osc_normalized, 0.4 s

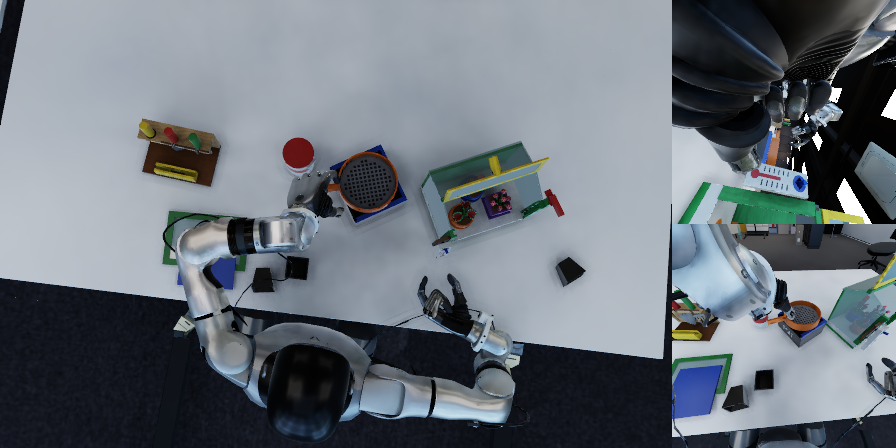R 219 -207 62, 95 29 7, 29 -96 3, 38, tips -14 -71 135, -14 -122 132, 0 -81 80, 14 -82 76, 29 -85 72. L 328 15 132, 10 -57 -82, 95 31 -10, 46, tips -10 63 136, -12 122 133, -1 80 80, 14 84 74, 31 84 74. Camera 85 -33 1461, 14 3 -99, 20 -98 0

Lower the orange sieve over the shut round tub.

[0.000, 0.000, 0.000, 0.000, 0.000, 0.000, 0.12, 0.000, 0.000, 0.000, 0.000, 0.000, 0.000, 0.000, 0.000, 0.000, 0.000, 0.000, 0.000, 0.000, 0.000, 0.000, 0.080, 0.054, -0.080, 0.285, 0.010, 0.013, 0.01, 0.000, 0.000, 0.000, 0.000, 0.000, 0.000, 0.000, 0.000, 0.000, 0.000, 0.000, 0.000, 0.000, 0.000, 0.000]
